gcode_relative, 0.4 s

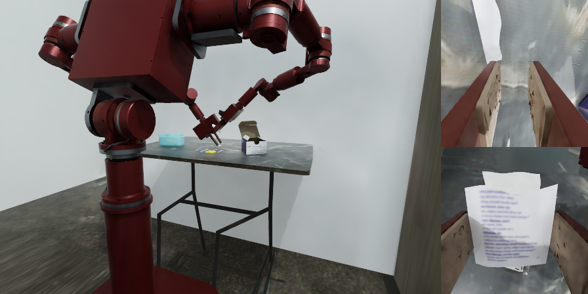R 425 -56 120, -9 69 -71, 99 13 0, 45. L 547 -1 28, 17 -55 -82, 14 -81 58, 16. Camera -591 -509 232, 90 39 -18, 40 -92 0

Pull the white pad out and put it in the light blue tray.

T1 G91 G1 X0.0 Y0.0 Z0.0 A0.0 B0.0 C0.0 S33.7
T2 G91 G1 X-44.3 Y5.8 Z62.9 A-4.2 B0.8 C-2.4 S14.1
